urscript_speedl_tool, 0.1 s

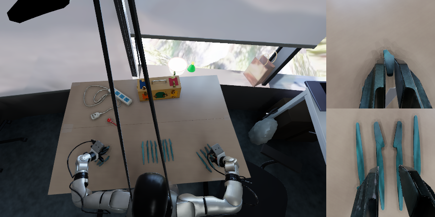R 306 967 191, -28 88 39, 88 7 47, 23. L -341 993 244, 44 71 56, 80 -2 -60, 10. Camera 1021, 1 88 47, 100 -1 0

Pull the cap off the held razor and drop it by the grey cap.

speedl(in_tool([-0.020, 0.018, -0.006, -0.04, 0.03, -0.04]), a=5) # right
rq_move(181) # right
speedl(in_tool([0.000, 0.000, 0.000, 0.00, 0.00, 0.00]), a=5) # left
rq_move(255) # left
